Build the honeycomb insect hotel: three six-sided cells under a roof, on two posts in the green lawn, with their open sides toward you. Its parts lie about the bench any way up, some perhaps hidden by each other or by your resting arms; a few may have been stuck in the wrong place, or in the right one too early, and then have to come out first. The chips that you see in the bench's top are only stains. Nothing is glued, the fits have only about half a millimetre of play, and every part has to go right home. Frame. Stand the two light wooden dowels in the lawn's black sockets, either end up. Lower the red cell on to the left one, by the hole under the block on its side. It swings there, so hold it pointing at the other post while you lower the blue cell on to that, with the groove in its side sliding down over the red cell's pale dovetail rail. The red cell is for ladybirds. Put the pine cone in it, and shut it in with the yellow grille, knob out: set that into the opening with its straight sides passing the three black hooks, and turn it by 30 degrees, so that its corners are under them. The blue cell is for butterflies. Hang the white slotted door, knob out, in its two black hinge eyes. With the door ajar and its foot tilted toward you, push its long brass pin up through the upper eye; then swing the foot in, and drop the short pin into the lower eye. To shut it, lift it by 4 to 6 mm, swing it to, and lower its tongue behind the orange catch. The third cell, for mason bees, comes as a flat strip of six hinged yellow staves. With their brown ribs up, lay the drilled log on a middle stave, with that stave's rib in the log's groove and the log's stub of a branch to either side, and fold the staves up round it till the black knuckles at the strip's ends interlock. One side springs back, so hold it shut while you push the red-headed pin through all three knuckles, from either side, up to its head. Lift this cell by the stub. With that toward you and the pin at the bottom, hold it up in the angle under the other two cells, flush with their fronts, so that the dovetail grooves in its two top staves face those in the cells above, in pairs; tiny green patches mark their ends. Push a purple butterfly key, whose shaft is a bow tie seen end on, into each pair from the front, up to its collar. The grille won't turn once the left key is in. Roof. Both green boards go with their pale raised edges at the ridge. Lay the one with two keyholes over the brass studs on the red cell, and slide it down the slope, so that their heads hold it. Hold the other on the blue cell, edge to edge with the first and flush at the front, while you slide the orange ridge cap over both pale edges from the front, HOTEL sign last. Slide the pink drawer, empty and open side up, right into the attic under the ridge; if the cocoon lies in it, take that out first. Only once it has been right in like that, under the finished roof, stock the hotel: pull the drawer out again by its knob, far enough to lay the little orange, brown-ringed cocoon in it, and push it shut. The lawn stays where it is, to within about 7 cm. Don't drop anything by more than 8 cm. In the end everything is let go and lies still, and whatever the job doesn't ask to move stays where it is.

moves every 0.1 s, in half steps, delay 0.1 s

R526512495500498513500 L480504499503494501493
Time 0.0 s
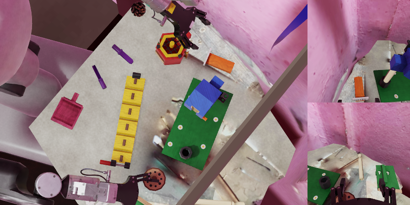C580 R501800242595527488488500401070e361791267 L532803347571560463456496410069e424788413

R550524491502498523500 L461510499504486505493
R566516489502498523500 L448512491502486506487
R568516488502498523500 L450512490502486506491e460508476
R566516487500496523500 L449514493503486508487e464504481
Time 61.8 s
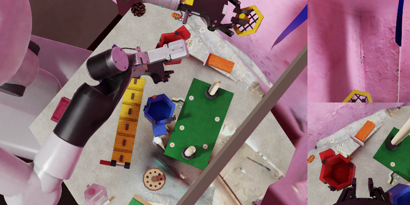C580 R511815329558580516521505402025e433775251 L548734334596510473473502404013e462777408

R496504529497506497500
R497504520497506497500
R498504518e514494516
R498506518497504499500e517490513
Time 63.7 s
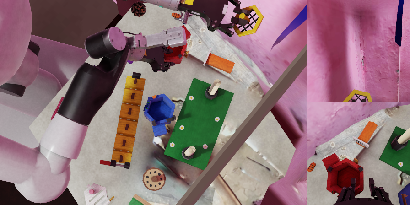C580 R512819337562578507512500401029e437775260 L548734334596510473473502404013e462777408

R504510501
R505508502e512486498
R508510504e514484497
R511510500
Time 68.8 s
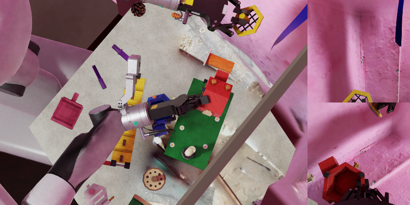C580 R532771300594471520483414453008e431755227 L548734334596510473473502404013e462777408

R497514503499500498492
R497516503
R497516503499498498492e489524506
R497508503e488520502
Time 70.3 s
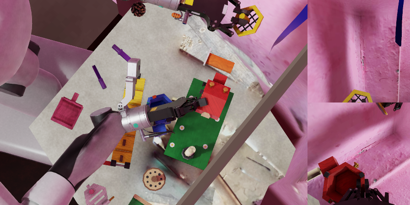C580 R531776299593468520480413455008e429759228 L548734334596510473473502404013e462777408

R499516498
R498516501
R499514503
R499514503
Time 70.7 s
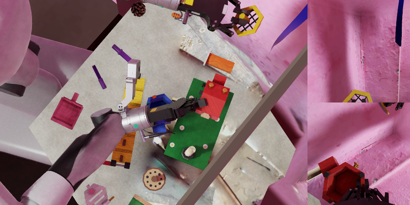C580 R531778299593468520479413455008e428762229 L548734334596510473473502404013e462777408

R499518503
R498522501e487518507
R500524500e487520505
R499530498
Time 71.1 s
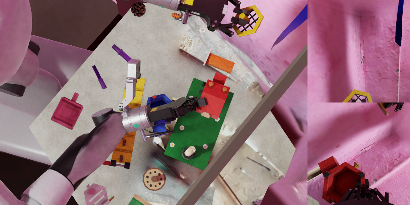C580 R531778300592466520478414454008e428764230 L548734334596510473473502404013e462777408

R500500500500500500492
R500500500
hold
hold
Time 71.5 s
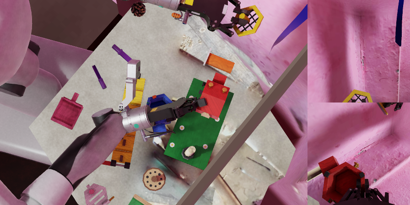C580 R531779299592465520477414454008e427765230 L548734334596510473473502404013e462777408

hold
R500496500
R500488500
R500490500
R500492500
R502496499
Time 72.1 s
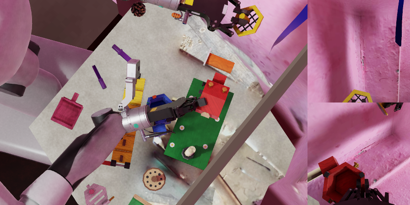C580 R531778300592466520478414454008e427764230 L548734334596510473473502404013e462777408

R502496499
R500496500
R500494500
R500496500
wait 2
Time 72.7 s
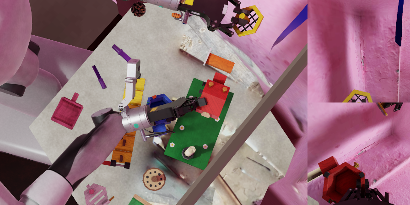C580 R531778300592466520478414454008e427764230 L548734334596510473473502404013e462777408

hold
R500494500
R502490499499500504492
R502492499
R500494500
R498506501
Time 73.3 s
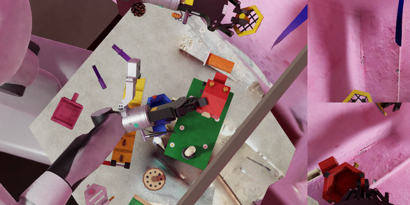C580 R531776299592467520479413454008e427763229 L548734334596510473473502404013e462777408

R500510500
R500516500
R497518503
R496518506
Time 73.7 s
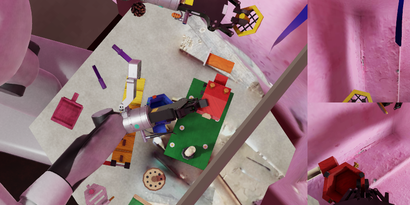C580 R532777299592467520479413455008e427764229 L548734334596510473473502404013e462777408

R498518505e490518508
R498520505e490518508
R498524501
R498528501
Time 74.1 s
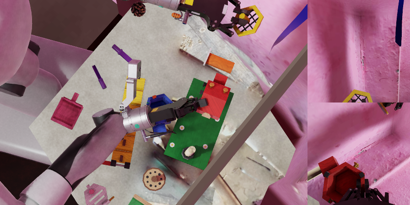C580 R532778299592466520478414454008e426766230 L548734334596510473473502404013e462777408

R500500500500500500492
R500500500
hold
hold
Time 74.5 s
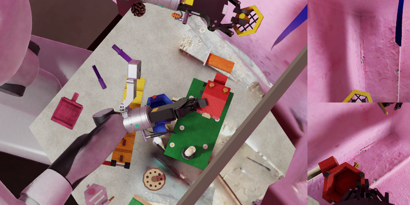C580 R532778299592465520477414454008e426766231 L548734334596510473473502404013e462777408

hold
R500496500
R500490500
R500490500
R500494500
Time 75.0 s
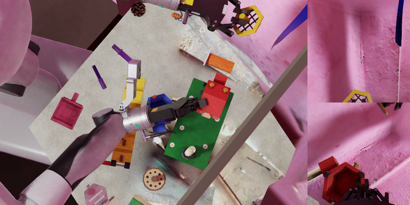C580 R531778299592466520478414454008e426765230 L548734334596510473473502404013e462777408

hold
hold
R499494503
R497490503498500505492
R499492503
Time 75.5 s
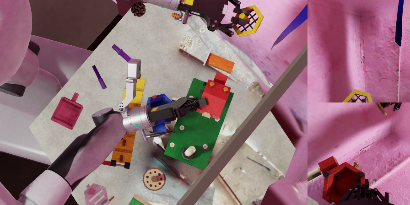C580 R531777300592467520479414454008e426765230 L548734334596510473473502404013e462777408

R500494500
R500504500
R500510500
R498514501
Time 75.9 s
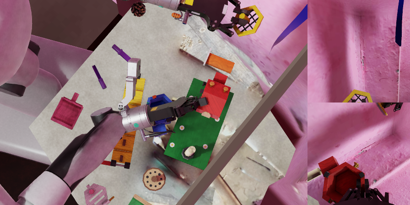C580 R531776299593468520480413455008e426764229 L548734334596510473473502404013e462777408

R497516503
R497516503
R497516503
R497520503
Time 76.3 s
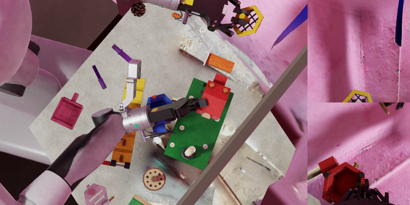C580 R532778299592467520479413455008e426765230 L548734334596510473473502404013e462777408

R497524503
R497528503
R497532503
R500500500500500500492
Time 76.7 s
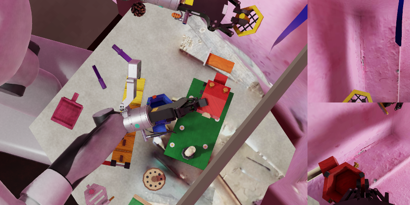C580 R532779299592465520477414454008e426766231 L548734334596510473473502404013e462777408

hold
hold
hold
R500504500
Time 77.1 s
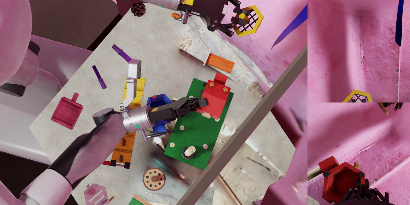C580 R532778299592465520477414454008e426766231 L548734334596510473473502404013e462777408

R500496500
R500490500
R500490500
R500492500
R500496500
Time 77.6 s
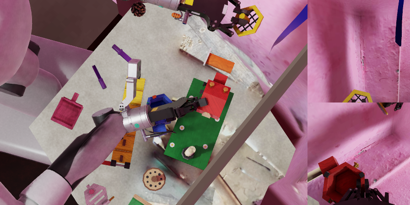C580 R531778299592466520478414454008e426765230 L548734334596510473473502404013e462777408

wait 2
R498492501
R496488501499500503492
R498492501
R500494500
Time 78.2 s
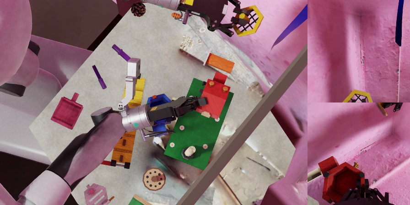C580 R531776300592467520479413455008e426765229 L548734334596510473473502404013e462777408

R500504500
R500510500
R500514500
R497516503
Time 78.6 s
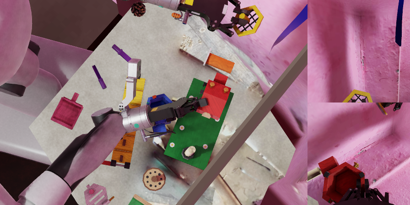C580 R532777299592467520479413455008e426765229 L548734334596510473473502404013e462777408

R497516503
R497516503
R497518503
R497522503
